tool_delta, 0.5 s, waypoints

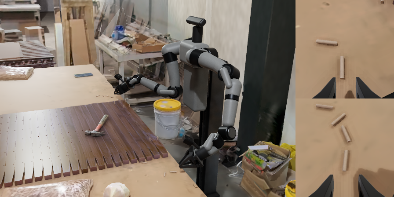R -230 779 2263, -69 57 45, 54 -1 84, 24. L 153 788 1286, -82 58 4, 4 -1 100, 19. Camera 826, 0 34 94, 100 0 0

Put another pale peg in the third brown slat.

R487498551501499500501 L492495536501500500501
